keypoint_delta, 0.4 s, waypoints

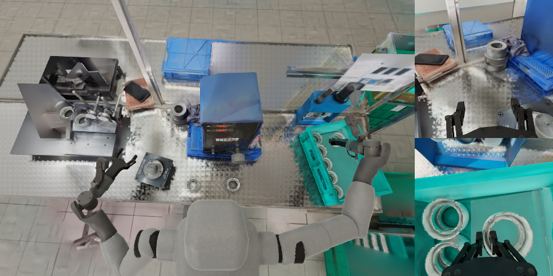R 659 1052 400, -6 87 49, 99 0 12, 12. L -383 950 297, 43 24 87, 90 -2 -44, 72. Camera 1145, -1 93 37, 100 1 0

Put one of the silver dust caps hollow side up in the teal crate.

R517560515522499504498499497
